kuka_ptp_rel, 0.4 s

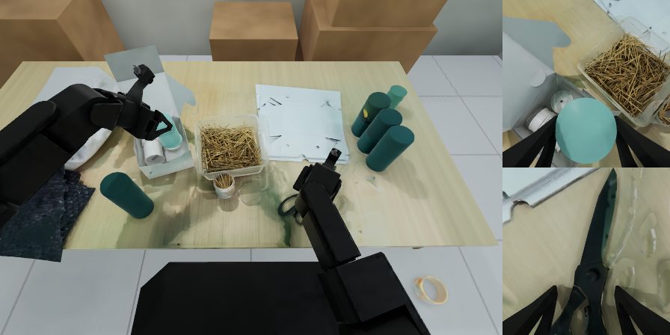R joints -5 -3 17 -84 0 -50 70, 491 -164 14, 28 -17 -94, -55 -84 -1, 60. L joints 28 -45 -36 92 52 -9 -55, 597 247 188, 49 -36 -79, -58 -81 0, 57. Torso joints 260. Base. Camera 220 24 612, 50 -1 -86, 0 -100 1

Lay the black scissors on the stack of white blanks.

R: PTP_REL {A1 -0.38, A2 0.12, A3 0.74, A4 -1.91, A5 3.51, A6 -1.01, A7 7.35}
R: GRIP(18.7)
L: PTP_REL {A1 -0.52, A2 0.00, A3 -0.06, A4 -1.26, A5 -1.33, A6 -1.12, A7 2.81}
L: GRIP(46.2)
